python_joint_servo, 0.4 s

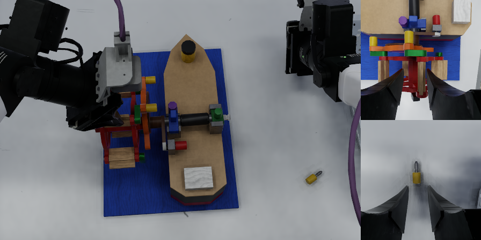R joints 9 112 69 -3 1 1, 478 -232 34, 69 9 -72, 12 -99 0, 29. L joints -20 88 76 -52 42 54, 289 101 182, 7 -75 -66, -99 -10 0, 32. Camera 4 4 860, 37 0 -93, 2 -100 1
right.servo_j([0.159, 1.955, 1.203, -0.047, 0.022, 0.025])
right.gripper.move(0.029)
left.servo_j([-0.346, 1.537, 1.322, -0.900, 0.741, 0.943])
left.gripper.move(0.032)

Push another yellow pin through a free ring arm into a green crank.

right.servo_j([0.162, 2.014, 1.201, 0.031, 0.020, 0.030])
right.gripper.move(0.030)
left.servo_j([-0.298, 1.659, 1.430, -0.927, 0.775, 1.014])
left.gripper.move(0.033)
